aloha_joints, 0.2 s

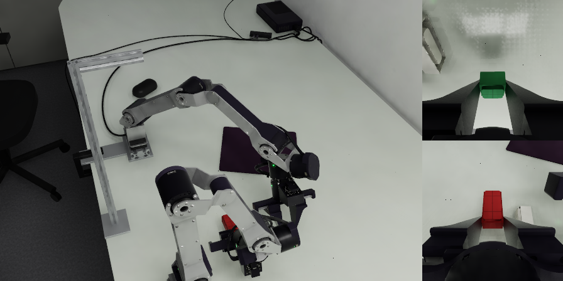R joints 1 86 21 -21 -47 96, 168 -158 49, 3 73 -68, 100 -4 0, 31. L joints -53 142 115 -38 19 36, 303 -195 49, -2 -52 -85, 100 -4 0, 31. Camera -88 -726 955, 24 69 -68, 95 -32 0
[-0.916, 2.482, 2.007, -0.656, 0.336, 0.625, 0.35, 0.012, 1.494, 0.359, -0.360, -0.820, 1.668, 0.35]

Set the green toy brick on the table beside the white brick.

[-0.911, 2.507, 2.009, -0.652, 0.336, 0.636, 0.00, 0.023, 1.529, 0.325, -0.292, -0.830, 1.679, 0.00]
